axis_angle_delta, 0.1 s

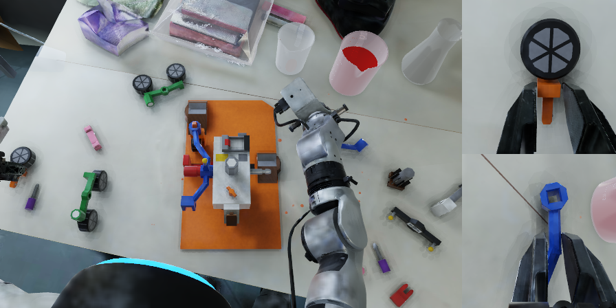R 479 -168 27, 72 -4 -70, 49 -68 54, 10. L 242 423 28, 26 1 -96, 4 -100 0, 18. Camera 83 -44 682, 37 6 -93, 16 -99 0

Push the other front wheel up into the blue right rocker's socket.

right position: 0.0 0.2 1.9; rotation: -0.31 -0.43 0.85 2.2; gripper: 0.0
left position: 0.0 0.0 0.0; gripper: 0.5
